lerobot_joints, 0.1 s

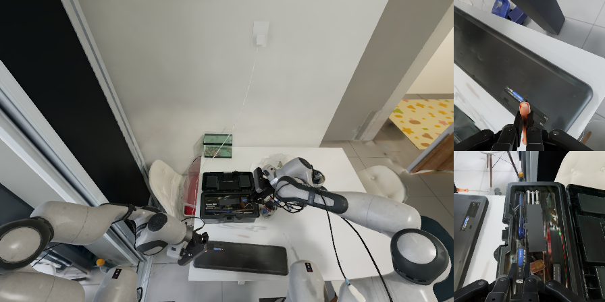R joints 87 -50 -88 -142 -22 139 -73, 467 -181 201, 1 59 -81, 100 -2 0, 13. L joints 83 36 -92 -169 69 166 81, 268 50 113, 5 -41 -91, -40 83 -40, 10. Camera -88 -31 1146, 69 -3 -73, -3 -100 2
{"right_j1.pos": 87.0, "right_j2.pos": -49.8, "right_j3.pos": -87.8, "right_j4.pos": -142.3, "right_j5.pos": -21.6, "right_j6.pos": 138.9, "right_j7.pos": -73.2, "right_grip.pos": 15, "left_j1.pos": 82.9, "left_j2.pos": 36.3, "left_j3.pos": -92.1, "left_j4.pos": -169.0, "left_j5.pos": 68.7, "left_j6.pos": 166.2, "left_j7.pos": 80.6, "left_grip.pos": 11}

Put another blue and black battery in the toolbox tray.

{"right_j1.pos": 92.0, "right_j2.pos": -50.1, "right_j3.pos": -93.1, "right_j4.pos": -135.4, "right_j5.pos": -21.9, "right_j6.pos": 135.5, "right_j7.pos": -76.4, "right_grip.pos": 0, "left_j1.pos": 76.2, "left_j2.pos": 29.9, "left_j3.pos": -95.1, "left_j4.pos": -164.2, "left_j5.pos": 67.8, "left_j6.pos": 161.6, "left_j7.pos": 73.0, "left_grip.pos": 0}
